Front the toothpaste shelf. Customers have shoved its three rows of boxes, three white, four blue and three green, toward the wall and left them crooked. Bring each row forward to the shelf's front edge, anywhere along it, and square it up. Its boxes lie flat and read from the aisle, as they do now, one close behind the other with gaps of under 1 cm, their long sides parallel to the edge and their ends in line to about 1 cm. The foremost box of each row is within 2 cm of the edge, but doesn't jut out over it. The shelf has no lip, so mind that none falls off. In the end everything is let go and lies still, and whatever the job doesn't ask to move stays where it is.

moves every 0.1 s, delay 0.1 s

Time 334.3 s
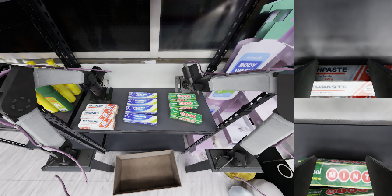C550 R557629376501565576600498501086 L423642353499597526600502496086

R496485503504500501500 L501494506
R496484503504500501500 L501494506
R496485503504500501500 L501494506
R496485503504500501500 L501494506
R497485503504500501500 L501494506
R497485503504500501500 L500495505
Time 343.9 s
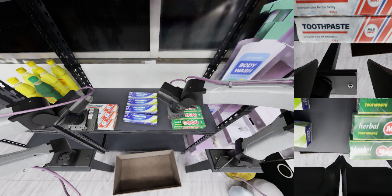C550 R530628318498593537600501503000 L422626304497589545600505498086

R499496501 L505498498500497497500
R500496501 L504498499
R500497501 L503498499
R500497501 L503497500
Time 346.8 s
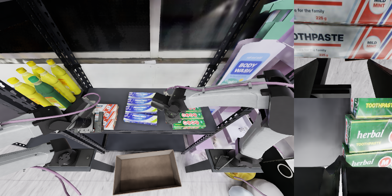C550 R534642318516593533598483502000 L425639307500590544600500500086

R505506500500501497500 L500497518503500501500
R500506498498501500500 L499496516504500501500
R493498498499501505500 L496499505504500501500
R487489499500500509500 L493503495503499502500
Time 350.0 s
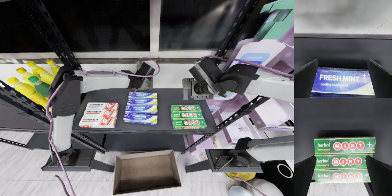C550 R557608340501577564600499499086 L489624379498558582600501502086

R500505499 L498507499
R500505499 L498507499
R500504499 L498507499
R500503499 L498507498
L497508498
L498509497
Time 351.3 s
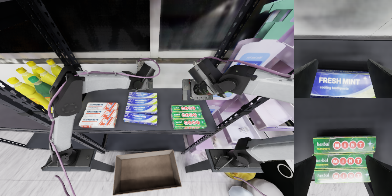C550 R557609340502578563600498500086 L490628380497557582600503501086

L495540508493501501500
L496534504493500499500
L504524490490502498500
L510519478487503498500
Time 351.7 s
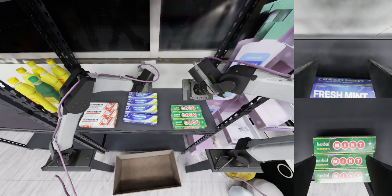C550 R557609340502578563600498500086 L488638382496561579600505501086

L510518468480503498500
L510521459474503498500
L512521455473503497500
L514521452472502496500
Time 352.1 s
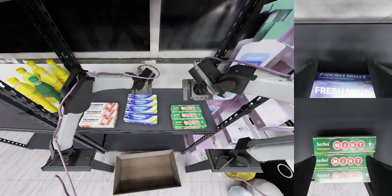C550 R557609340502578563600498500086 L487639374494575566600508501086

L516512456477502494500
L518504461482502492500
L517505468487502493500
L516505471488502493500
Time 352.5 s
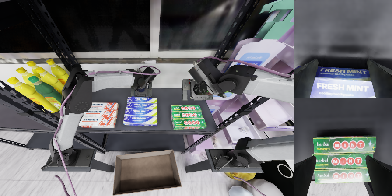C550 R557609340502578563600498500086 L487640367493583555600508500086

L516504474490502493500
L516504475490502493500
L516503475491502494500
L516503476491502493500
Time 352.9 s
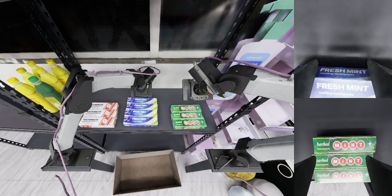C550 R557609340502578563600498500086 L487640367493584554600507501086

L512503485493501494500
L507503494496500495500
L506503493496500495500
L506503492495500496500
L505503492495500496500
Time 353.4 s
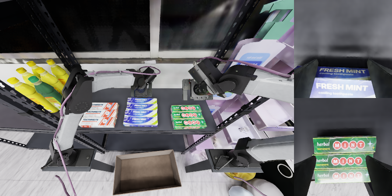C550 R557609340502578563600498500086 L487640366494584554600507500087

L505503492495500496500
L505503492495500496500
L505503492495500496500
L505503492495500496500
L505503492496500496500
L504503493496500497500
L504503492495500497500
L504503492496500497500
L504503493496500496500
L504503493496500497500
L504504491495500497500
L505505489495500497500
L508508481492500497500
L510510473489501496500
L512508470489501495500
L514507468488501494500
L514506469489502495500
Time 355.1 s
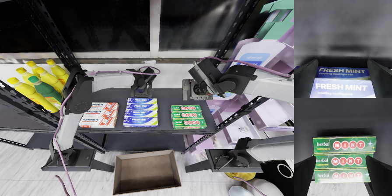C550 R557609340502578563600498500086 L487640365494585552600506501087

L514505470490502495500
L514505473491503495500
L514504474491503495500
L509502486495501496500
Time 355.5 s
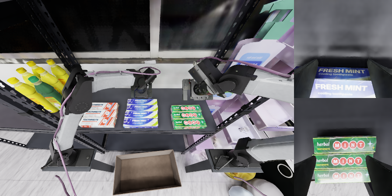C550 R557609340502578563600498500086 L487640364494586551600506502087

L504500499499499497500
L504500498499500497500
L504500497498500498500
L504500497498500497500
L504500497498500497500
L503501496498500498500
L503500496498500498500
L503500496498500498500
L504501496498500498500
L503501497498500497500
L504500496498500497500
L503501496498500498500
L503501496
L503500496498500498500
L502499502501500499500
L502497508503500499500
L504481510508501498500
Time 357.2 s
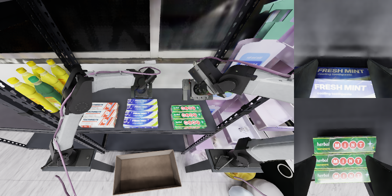C550 R557609340502578563600498500086 L488640364496586551600504502087

L506466510512501497500
L498452504513501499500
L491440497514501501500
L481431490512500500500
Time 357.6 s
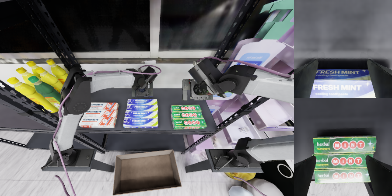C550 R557609340502578563600498500086 L489634365497582558600503500087

L472431486509500501500
L467441486505500500500
L467451487503500499500
L474467491
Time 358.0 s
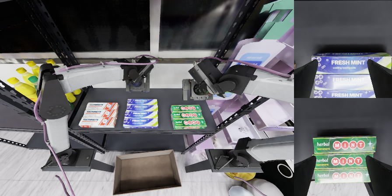C550 R557609340502578563600498500086 L482615360498578562600503500087

L482479495
L490489501502499500500
L494493503502499501500
L494493503
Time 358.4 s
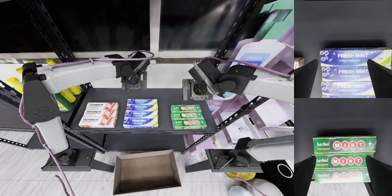C550 R557609340502578563600498500086 L480612359499578563600502499087

L494493503
L494493503
L494493503
L494493503
L494493503
L495493503
L496493502
L497494502
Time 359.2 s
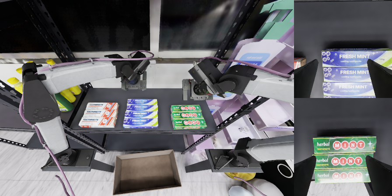C550 R557609340502578563600498500086 L479612359497577563600504500087

L499494501
L499494501
L499494501
L499494501
L499494501
L499494500
L499495500
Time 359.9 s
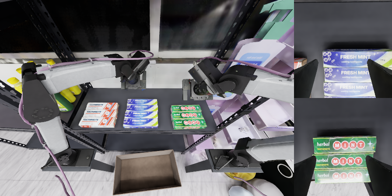C550 R557609340502578563600498500086 L479611359497577564600503500087

L500497500
hold
hold
hold
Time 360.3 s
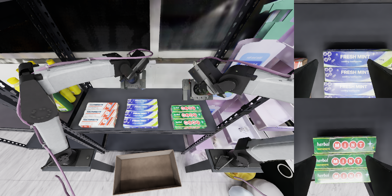C550 R557609340502578563600498500086 L479610359498577564600503500087

hold
hold
hold
hold
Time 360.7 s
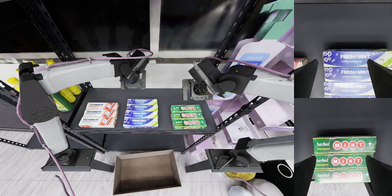C550 R557609340502578563600498500086 L479610359498577564600503500087

hold
hold
hold
hold
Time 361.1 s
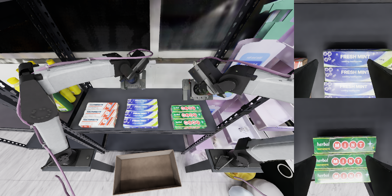C550 R557609340502578563600498500086 L479610359498577564600503500087

hold
hold
hold
hold
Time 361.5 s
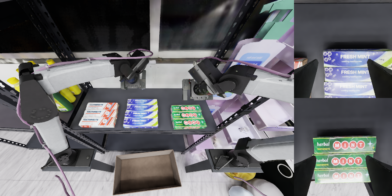C550 R557609340502578563600498500086 L479610359498577564600503500087

done
